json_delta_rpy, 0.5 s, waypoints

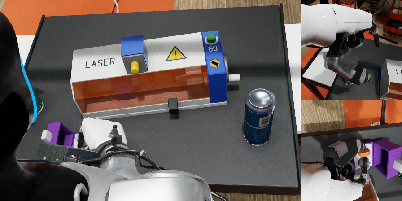R 228 100 48, -3 61 -79, 99 14 6, 18, tips 11 86 182, 0 120 181, -11 83 117, -28 85 117, -46 87 119. L 330 207 231, 17 -59 -79, -98 2 -22, 69, tips 6 -59 187, -3 -146 182, -16 -83 118, -33 -83 117, -51 -87 118. Camera -117 -199 740, 55 19 -81, 11 -98 -16

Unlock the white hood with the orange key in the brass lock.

{"right": {"position": {"x": 0.0, "y": 0.0, "z": -3.4}, "rotation": {"roll": 0.1, "pitch": 0.0, "yaw": 0.1}, "grip": 0.18, "thumb": {"thumb_x": 0.0, "thumb_y": -0.2, "thumb_z": 0.1}, "index": {"index_x": 0.0, "index_y": 0.1, "index_z": 0.0}}, "left": {"position": {"x": 0.0, "y": -0.2, "z": 0.1}, "rotation": {"roll": -0.1, "pitch": 0.0, "yaw": -0.1}, "grip": 0.76, "thumb": {"thumb_x": 0.0, "thumb_y": -0.8, "thumb_z": 0.0}, "index": {"index_x": 0.0, "index_y": 0.5, "index_z": 0.0}, "ring": {"ring_x": 0.0, "ring_y": 0.0, "ring_z": -0.1}}}
